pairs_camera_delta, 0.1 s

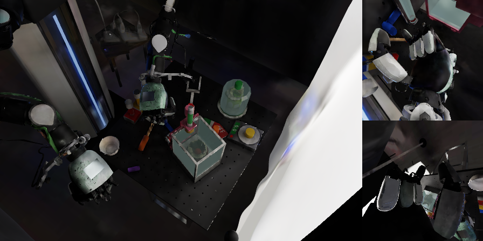R -245 189 792, 14 35 93, -74 -58 33, 32, tips 40 103 69, 45 44 74, 24 75 5, 38 75 -8, 53 71 -22. L -59 -17 992, -3 50 87, -19 85 -49, 36, tips 21 -104 76, 22 -42 78, 16 -73 12, 32 -74 0, 49 -73 -10. Camera 902, 0 -50 -87

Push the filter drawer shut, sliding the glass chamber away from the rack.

R: position x=+0 y=+0 z=+0 grip=+6 thumb thumb_x=+0 thumb_y=+0 thumb_z=+0 index index_x=+0 index_y=+1 index_z=+0 | L: position x=+0 y=+4 z=+8 rotation rx=+0.2 ry=+0.1 rz=+0.3 grip=+5 thumb thumb_x=+0 thumb_y=+1 thumb_z=+0 index index_x=+0 index_y=+0 index_z=+0
